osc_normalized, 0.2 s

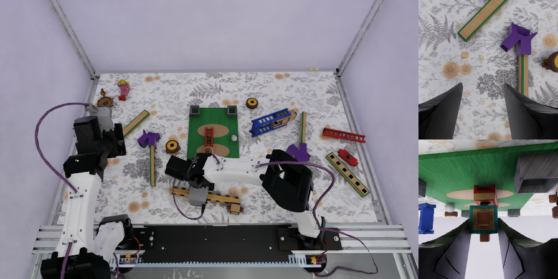R 252 34 66, 48 -8 -87, 14 99 -2, 31. L 269 339 172, 76 9 -64, 11 -99 -1, 53. Camera -169 11 944, 51 1 -86, 1 -100 -1

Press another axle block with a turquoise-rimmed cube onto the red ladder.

[-0.004, 0.005, -0.003, -0.002, -0.002, 0.003, 1.00, 0.000, 0.000, 0.000, 0.000, 0.000, 0.000, -0.17]
